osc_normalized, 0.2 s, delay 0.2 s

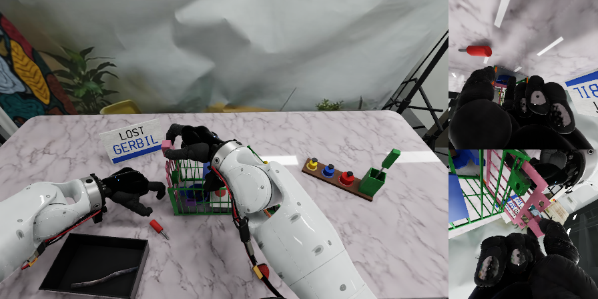R 531 126 223, -5 96 -26, -100 -5 1, 20, tips 1 -133 195, -4 -169 193, 4 -124 127, 12 -119 122, 28 -129 114. L 483 188 49, -22 -54 -81, 95 -31 -5, 33, tips -29 134 186, -29 176 185, -11 135 117, 3 131 110, 8 131 91. Camera 160 -9 615, 69 1 -73, 2 -100 1

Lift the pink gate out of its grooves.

[0.001, -0.002, 0.189, 0.000, 0.000, 0.000, 0.82, 0.000, 0.000, 0.000, 0.000, 0.000, 0.000, 0.000, 0.000, 0.000, 0.000, 0.000, 0.000, 0.000, 0.000, 0.000, 0.131, -0.072, 0.001, -0.070, 0.059, 0.183, 0.43, 0.007, 0.008, -0.003, 0.005, -0.008, -0.003, 0.000, 0.000, 0.000, 0.000, 0.000, 0.000, 0.000, 0.000, 0.000]
